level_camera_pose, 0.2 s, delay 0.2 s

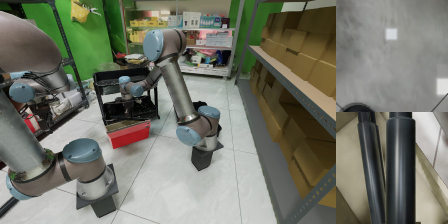R -291 652 962, 0 100 0, 9 0 100, 28. L -637 514 643, 1 100 0, 44 0 -90, 87. Camera 835, 0 53 85, 100 0 0
R427663491500600500509500600028 L341629411501600500544500410087

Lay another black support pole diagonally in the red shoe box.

R417665483500600500496500600000 L341628411501600500544500410088
